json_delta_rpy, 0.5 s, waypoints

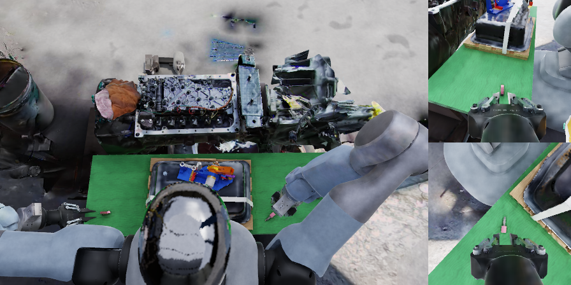R 211 -266 529, -7 8 -99, 68 74 1, 24. L 160 396 525, 24 -67 -70, -94 -33 0, 20. Camera -28 -38 1726, 38 1 -92, 6 -100 1

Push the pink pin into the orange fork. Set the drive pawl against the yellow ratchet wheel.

{"right": {"position": {"x": -1.7, "y": 0.5, "z": -9.2}, "rotation": {"roll": 0.0, "pitch": 0.5, "yaw": -0.5}, "grip": 0.25}, "left": {"position": {"x": -0.3, "y": -0.2, "z": -5.9}, "rotation": {"roll": 0.1, "pitch": -0.4, "yaw": 0.4}, "grip": 0.19}}
